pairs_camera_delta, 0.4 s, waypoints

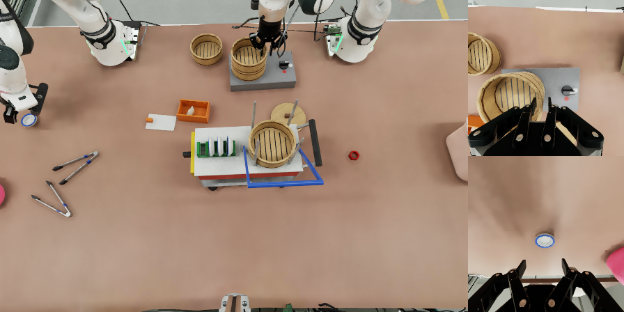R -840 -173 994, -55 30 78, 1 94 -35, 83. L 125 -402 1000, 2 35 94, 100 -5 0, 32. Camera 933, -2 -35 -94

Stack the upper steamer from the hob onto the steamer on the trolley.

R: position x=-5 y=+4 z=+2 rotation rx=+0.4 ry=+0.1 rz=-0.5 grip=+1 | L: position x=+0 y=+1 z=+0 rotation rx=-0.3 ry=+0.1 rz=+0.4 grip=+1
